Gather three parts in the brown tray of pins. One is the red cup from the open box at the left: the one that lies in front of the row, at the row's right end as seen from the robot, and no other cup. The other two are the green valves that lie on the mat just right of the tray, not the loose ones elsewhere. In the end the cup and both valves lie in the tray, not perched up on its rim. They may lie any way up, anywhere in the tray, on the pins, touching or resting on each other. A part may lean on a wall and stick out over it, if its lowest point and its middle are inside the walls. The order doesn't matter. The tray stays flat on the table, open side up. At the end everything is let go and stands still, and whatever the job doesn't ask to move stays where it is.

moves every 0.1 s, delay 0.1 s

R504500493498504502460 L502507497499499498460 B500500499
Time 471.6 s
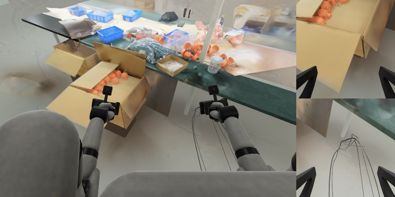C546 R586648385513563576598479501089e574599266 L443649386488564576598522497089e454599267

R510500486496508504460 L507514495498499496460
R514500477493512508469 L508524492496497494466
R516503471491514510489 L511529490496496492486
R516502470490515510500 L513531489496496491500
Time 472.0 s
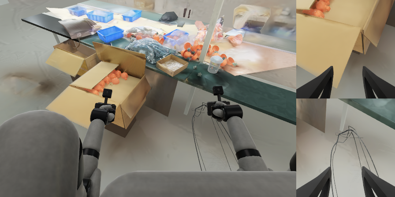C546 R591648377517571568598487488043e571600264 L443657383488568572599517500040e455599267

R515502470490515510500e476508498 L512530489496496492500
R513502473492514509500e473506501 L511529490496497492500
R510504477493512508500 L511524492497497493500
R507505482494509506500 L510517494498497494500
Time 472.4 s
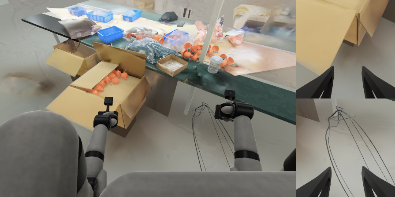C546 R596649366519581555595497470043e564602264 L445669378490574567599509504040e459600268

R508507493497506503500 L509512497499498495500
R505509501499503502500 L508510499499499496500
R504511504499502502500e492497510 L507509498499499496500
R505507505e492497510 L507503502501499496500e509501502
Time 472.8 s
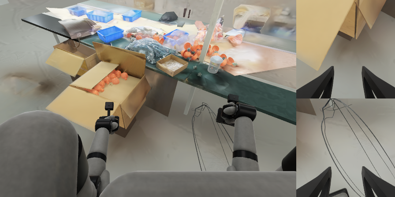C546 R598654363519585549594499465043e561602265 L446675375491577563600506506040e461600269

R504502508501502500500 L508502503501499497500e509501502
R504504506 L508504501
R506505504500502500500 L507506499500500497500
R506504504 L506505500
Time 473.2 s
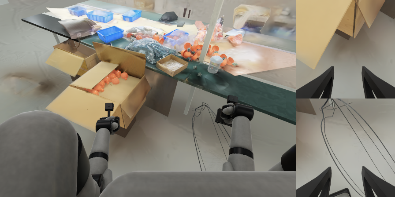C546 R598656364519585549593500464043e559602267 L447676375493577563600503507040e462600269

R506501504 L507503501
R504499503 L505500502
R504498502 L505498504
R504498502 L505498503
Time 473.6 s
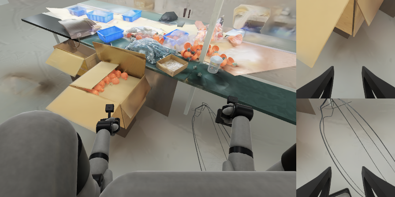C546 R599657365519585549593501463043e560601268 L448678374494577563600502507040e462600269

R504498502 L504499502
R504498502 L502499501
R503499502 L502499501
R502500501
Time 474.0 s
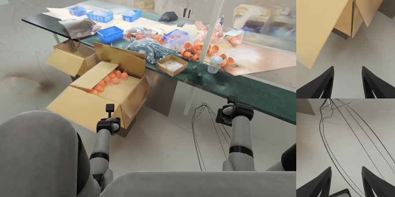C546 R600657365519585550593500463043e560601268 L449677375494577564600502507040e463600270

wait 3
B505501499
B510501499
B514502499
B518503498
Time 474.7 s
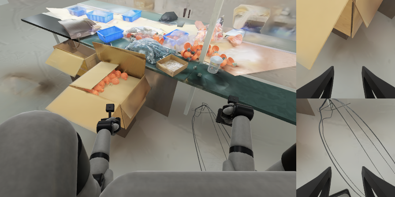C546 R600657365520585549593500463043e560601269 L449677375494577564600502507040e463600270

B519503498
B519503498
B519503498
B519503499
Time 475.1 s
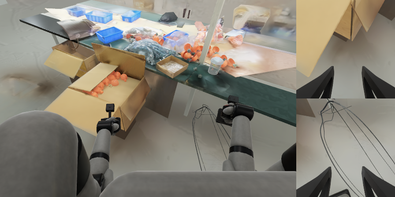C546 R600657365520585550593500463043e560601268 L449677375494577564600502507040e463600269

B519503499
B519503498
B519503498
B519504498
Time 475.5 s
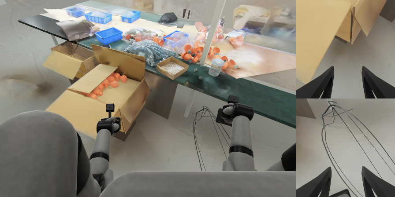C546 R600657365520585550593500463043e560601268 L449677375494577564600502507040e463600269

B519504498
B519504499
B519503499
B519503498
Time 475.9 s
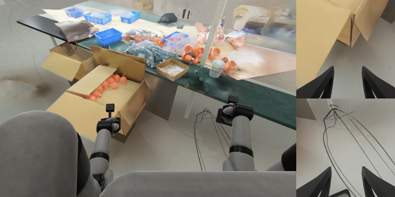C546 R600657365520585550593500463043e560601268 L449677375494577564600502507040e463600269

B519503498
B519503498
B519503498
B519503499
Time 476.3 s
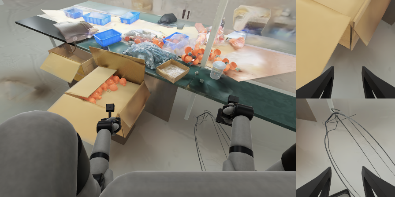C546 R600657365520585550593500463043e560601268 L449677375494577564600502507040e463600269

B519503499
B519503498
B519504498
B519504498
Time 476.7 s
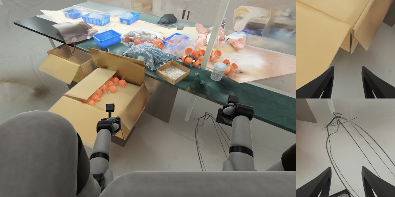C546 R600657365520585550593500463043e560601268 L449677375494577564600502507040e463600269

B519504499
B519503499
B519503498
B519503498
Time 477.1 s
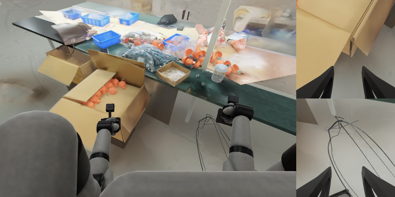C546 R600657365520585550593500463043e560601268 L449677375494577564600502507040e463600269

B519503498
B519503498
B519503499
B519503499
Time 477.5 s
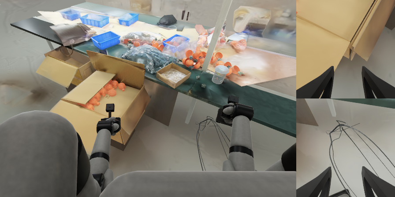C546 R600657365520585550593500463043e560601268 L449677375494577564600502507040e463600269

B519503499
B519504498
B519504498
B519504498
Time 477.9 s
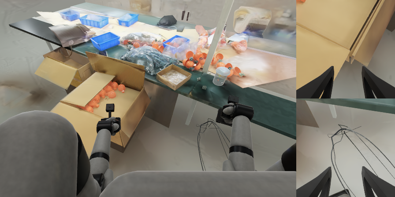C546 R600657365520585550593500463043e560601268 L449677375494577564600502507040e463600269

B519503498
B519503499
B519503499
B519503498
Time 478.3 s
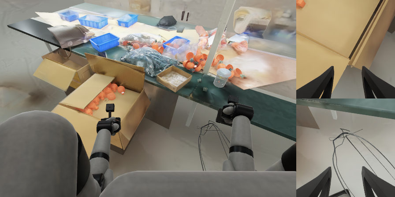C546 R600657365520585550593500463043e560601268 L449677375494577564600502507040e463600270

B519503498
B519503498
B519503499
B519503499
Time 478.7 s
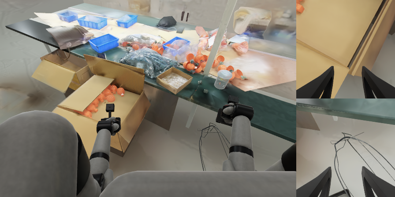C546 R600657365520585550593500463043e560601268 L449677375494577564600502507040e463600269

B519504498
B519504498
B519504498
B519503498
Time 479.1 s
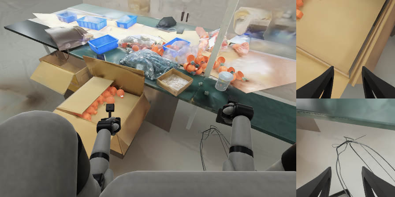C546 R600657365520585550593500463043e560601268 L449677375494577564600502507040e463600269

B519503499
B519503499
B519503498
B519503498
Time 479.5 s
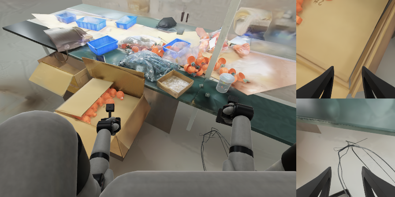C546 R600657365520585550593500463043e560601268 L449677375494577564600502507040e463600269

B519503498
B519503498
B519504499
B519504499
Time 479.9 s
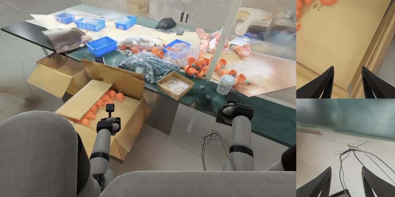C546 R600657365520585550593500463043e560601268 L449677375494577564600502507040e463600269

B519504499
B519503498
B519503498
B519503498
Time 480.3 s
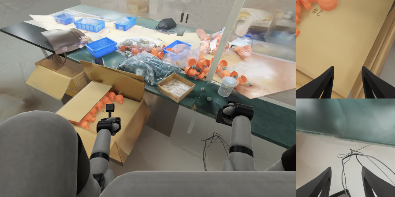C546 R600657365520585550593500463043e560601268 L449677375494577564600502507040e463600269

B519503498
B519503499
B519503499
B519503498
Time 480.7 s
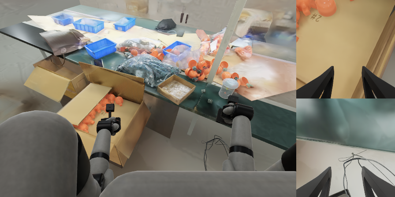C546 R600657365520585550593500463043e560601268 L449677375494577564600502507040e463600269

B519504498
B519504498
B519504499
B519503499
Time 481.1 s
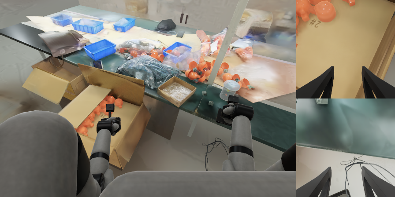C546 R600657365520585550593500463043e560601268 L449677375494577564600502507040e463600269

B519503498
B519503498
B519503498
B519503498
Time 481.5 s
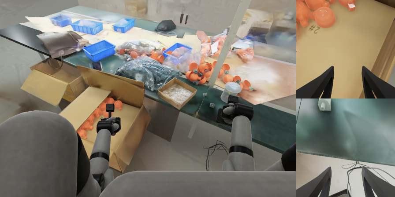C546 R600657365520585550593500463043e560601268 L449677375494577564600502507040e463600269

B519503498
B518503499
B518504499
B518504499
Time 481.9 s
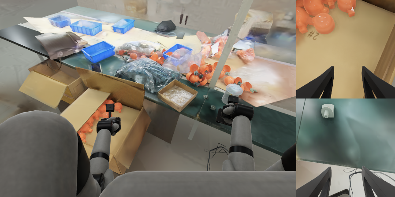C546 R600657365520585550593500463043e560601268 L449677375494577564600502507040e463600270

B519504498
B519503498
B519503498
B519503498
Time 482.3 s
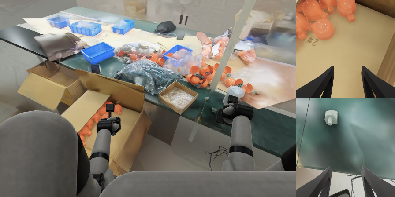C546 R600657365520585550593500463043e560601268 L449677375494577564600502507040e463600269

B519503499
B519503499
B519503498
B519503498
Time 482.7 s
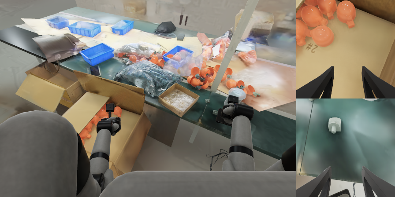C546 R600657365520585550593500463043e560601268 L449677375494577564600502507040e463600269

B519504498
B519504498
B519504499
B519503499
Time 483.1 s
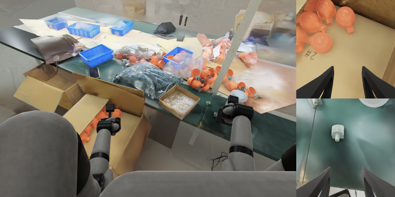C546 R600657365520585550593500463043e560601268 L449677375494577564600502507040e463600269

B519503498
B519503498
B519503498
B519503498
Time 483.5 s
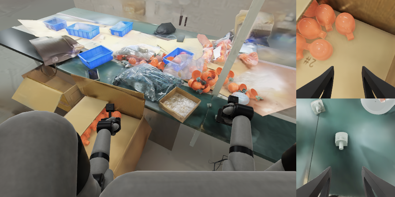C546 R600657365520585550593500463043e560601268 L449677375494577564600502507040e463600269

B519503499
B519504499
B519504499
B519504498
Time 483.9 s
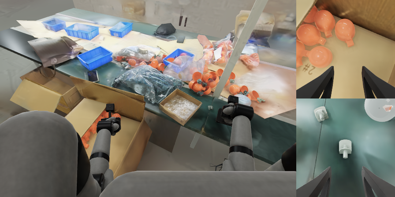C546 R600657365520585550593500463043e560601268 L449677375494577564600502507040e463600269

B514503498
B509502499
hold
hold
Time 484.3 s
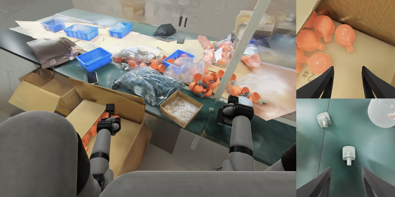C546 R600657365520585550593500463043e560601268 L449677375494577564600502507040e463600270

hold
hold
R501504501 L502509503500495500500
R503509502 L503518506500491500500
R505514503499500500500 L508526511501487500500
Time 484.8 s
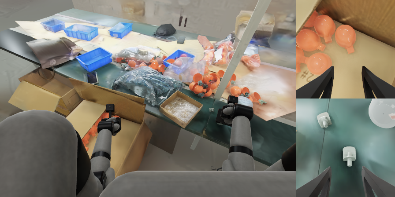C546 R600659366519585549593500463043e560601269 L449682375491577563599501513040e465598275

R507515505 L509527517502485500500
R506508504 L511513516502491500500
R506511505 L516507518504492498500e515500525
R504509502 L510511515503493500500e513512515
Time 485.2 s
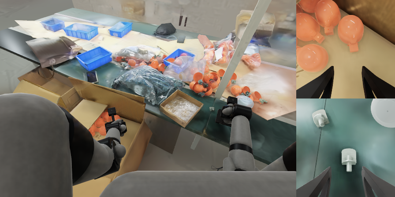C546 R601659367519585549593500463043e561600271 L451685379480575563595500530040e471589289

R505512504 L510520506502492499500
R504510503 L507520506501494500500
R502508501 L501516505499496501500
R501506500 L501511504499497501500
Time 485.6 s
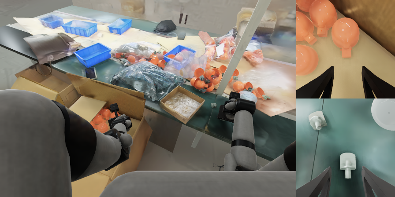C546 R602652369520585549593500463043e562598273 L453682381475575561593501537040e475585292

R502511502 L500504505
R504514506 L501502502
R505512507
R505509506
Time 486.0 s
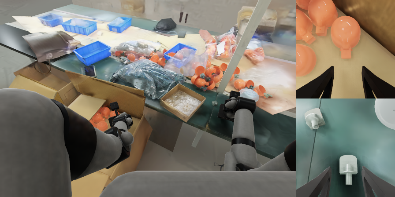C546 R603655370519585548593500463043e562598274 L453681382473575561592501539040e475585293

R504503504500500500460e497498506
R503500502500500500460e496499504
R500499501500501500472
R498500501500500500476
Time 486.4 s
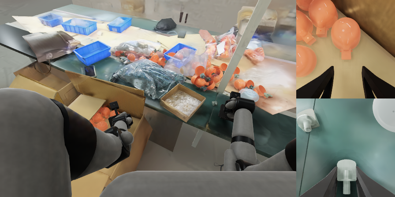C546 R604656371519585548593500463025e562597275 L452680382473575561592501539040e475585293

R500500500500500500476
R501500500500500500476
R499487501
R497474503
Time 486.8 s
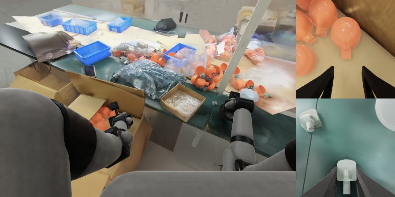C546 R604655370519586548593500462025e562597276 L453681382473575561592501539040e475585293

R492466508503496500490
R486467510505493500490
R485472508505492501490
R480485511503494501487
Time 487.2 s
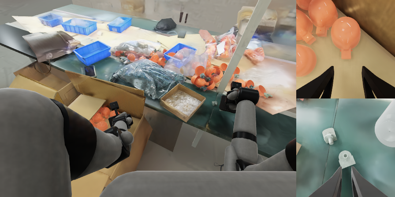C546 R601640375517582554595501468007e562597276 L453681382473575561592501539040e475585293

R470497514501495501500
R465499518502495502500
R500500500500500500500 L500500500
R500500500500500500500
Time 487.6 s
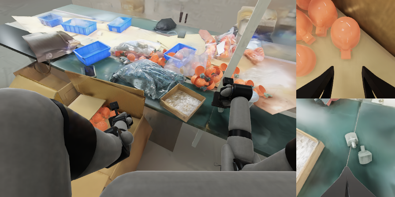C546 R591638379512582557597504474000e561597276 L453681382473575561592501539040e475585293

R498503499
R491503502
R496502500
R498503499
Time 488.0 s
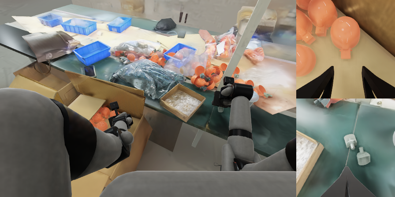C546 R592638380512581557597503474000e562597276 L453681382473575561592501539040e475585293

R498502499
R498502499
R498502500
R498502500
R503503497501497500540
R507505493502495499540
R514508489503492498538
R517510486503490498518 Le507506495
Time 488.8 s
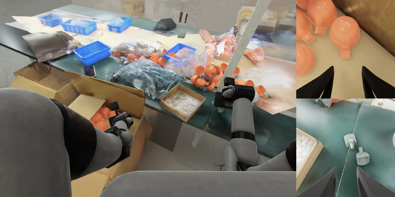C546 R594639378510580559598503481041e565598273 L453681382473575561592501539040e476585293

R512508490501494499505 Le507506495
R510506492502495499500 L502502499
R507504494503494500500 L503505496
R511504492502494498500 L500503498
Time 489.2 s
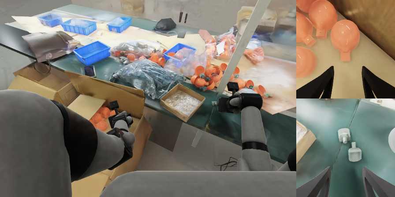C546 R597641375506579562599502489045e571599267 L453680382473575561592501540040e477585292

R508506493501496499500
R505505499502497500500 L498500501
R504504503 L498498503
R504506503501498500500 L498498503
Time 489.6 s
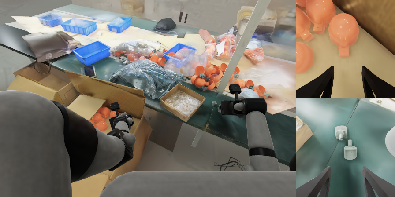C546 R599643373504577564600500494045e574600264 L454681381474575560592501539040e477586292

R504508502 L498499502
R504506503501498500500 L499501500e502503498
R503504502 Le502504497
R503501502 L500501499e504503498
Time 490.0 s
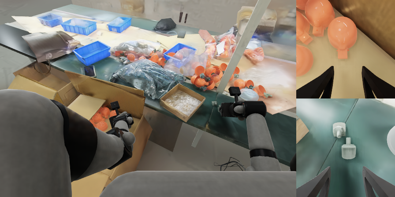C546 R600646373502577563600500496045e575599264 L454680382474575561592500539040e477585292

R501499502 L499501498e504503498
R501499502 L500502498
R501499502 L505505498e500501500
R501499502 L505503500
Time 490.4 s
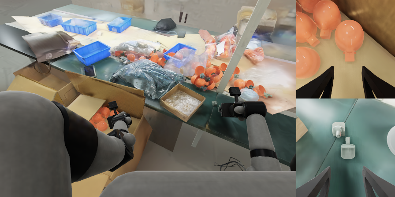C546 R601646373502577563600500496045e575599264 L453681381473575560592501540040e477586292

L494495504
L492494505
L501502498
L504509493
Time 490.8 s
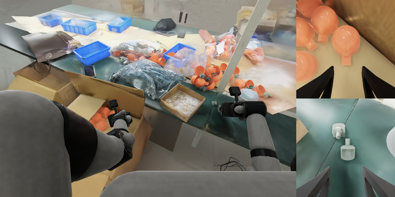C546 R601646373502577564600500496045e576599264 L452678383472574562592501540040e477586292

L504506496e500500501
L500498503
L496494507
L499498503
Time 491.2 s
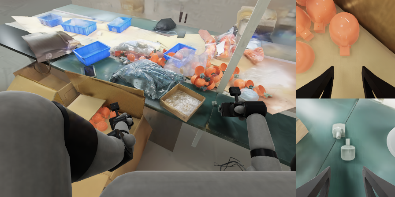C546 R601646374502577564600501496045e576599264 L453681381474575560592501539040e477586291

Le502502499
L499502498
L500503498
L502505496
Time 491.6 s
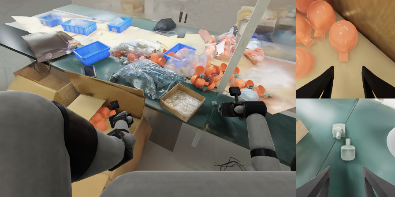C546 R601646374502577564600501496045e576599264 L453680383473574561592501539040e477586292

L502502499
L498497503
hold
hold
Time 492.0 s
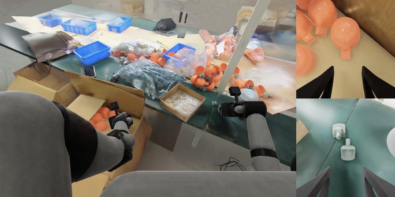C546 R601646374502577564600501496045e576599264 L452680382473575561592501540040e477586291

L500502499
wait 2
R501505504
R501508508
R501512513
R500514517
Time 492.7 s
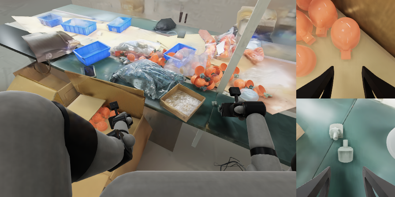C546 R602649376502577564600501496045e576598267 L452680382473575561592501539040e477586291

R499514516
R499513513
R500510510
R499508508
